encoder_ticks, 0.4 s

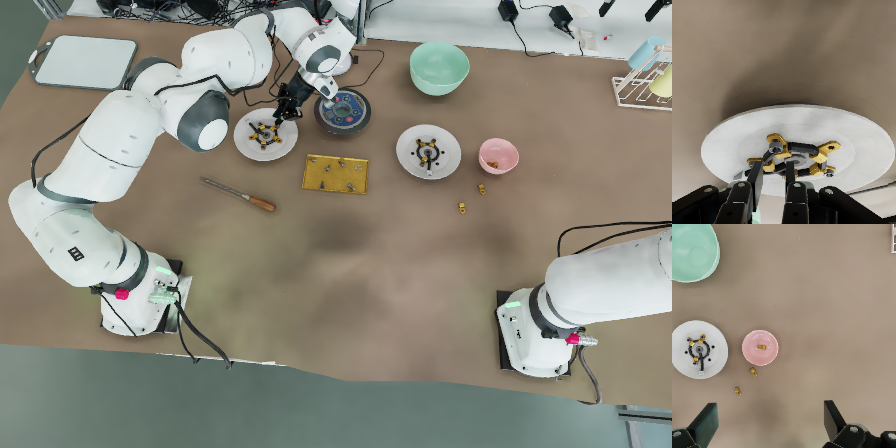R joints 5 -3 -7 -90 0 85 1, 521 -539 510, -2 0 -100, -3 -100 0, 88. L joints -39 60 3 -60 16 83 23, 539 232 76, -28 57 -77, -89 -46 -2, 22. Camera -230 -12 1044, 40 3 -92, 9 -100 1
2109,2008,1968,1021,2048,3016,2061,88,1604,2727,2077,1369,2226,2997,2310,22

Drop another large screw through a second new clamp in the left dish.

2109,2008,1968,1021,2048,3016,2061,88,1664,2575,2002,1175,2157,3135,2443,22
